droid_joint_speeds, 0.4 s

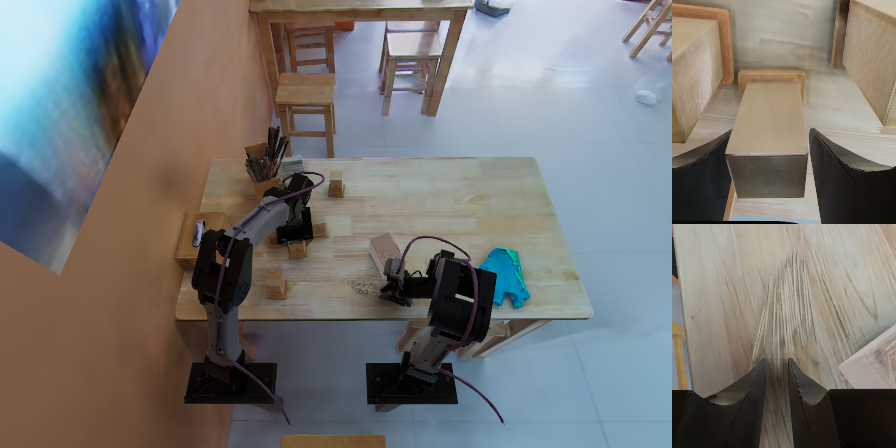R joints -19 98 38 -44 -61 -103, 229 -170 19, 18 86 -47, 97 -22 -3, 16. L joints -21 116 89 -51 -7 -28, 377 85 54, 24 3 -97, 13 -99 0, 53. Camera -126 -45 990, 52 1 -86, 0 -100 -1

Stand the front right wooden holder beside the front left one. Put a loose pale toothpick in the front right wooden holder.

[-0.01, -0.01, -0.01, 0.01, 0.11, 0.00, 0.86, 0.00, 0.00, 0.00, 0.00, 0.00, 0.00, 0.70]
